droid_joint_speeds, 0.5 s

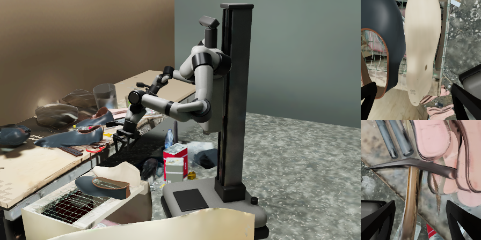R joints 55 38 71 -141 29 62 -47, 286 -461 86, 57 2 -82, 5 -100 1, 60. L joints -21 42 -29 -121 33 89 2, 491 200 97, 30 7 -95, -60 -76 -24, 89. Torso joints 400. Base. Camera 642 1743 796, -24 -91 -34, -97 26 0

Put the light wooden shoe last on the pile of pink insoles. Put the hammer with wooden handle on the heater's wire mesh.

[0.00, 0.00, 0.00, 0.00, 0.00, 0.00, 0.00, 0.33, 0.00, 0.00, 0.00, 0.00, 0.00, 0.00, 0.00, 0.01, 0.000, 0.051, 0.008, -0.013]
